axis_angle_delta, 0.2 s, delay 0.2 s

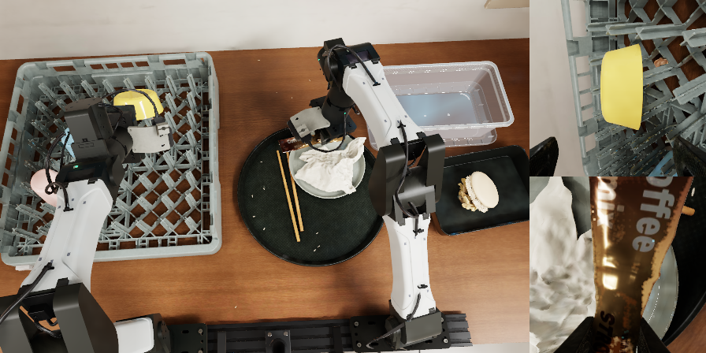R 435 -128 75, -12 15 -98, 92 39 -6, 26. L 432 289 184, 77 1 -64, -64 -1 -77, 68. Camera 24 18 881, 37 0 -93, -5 -100 -1

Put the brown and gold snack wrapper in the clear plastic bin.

right position: 0.6 0.1 4.1; rotation: 0.19 -0.98 -0.08 4.4; gripper: 2.1
left position: 0.0 0.0 0.0; rotation: -0.28 0.96 -0.07 0.1
